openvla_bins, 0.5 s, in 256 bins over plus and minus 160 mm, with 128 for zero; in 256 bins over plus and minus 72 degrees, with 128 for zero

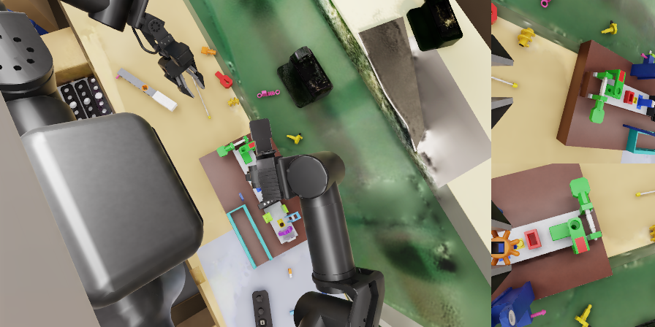R 44 27 806, -5 0 100, 98 -18 5, 37. L -151 -223 875, 42 58 70, -72 68 -12, 33. Camera 973, 0 -18 -98

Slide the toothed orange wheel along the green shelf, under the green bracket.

110 109 172 134 123 109 59 128 128 128 128 128 128 77
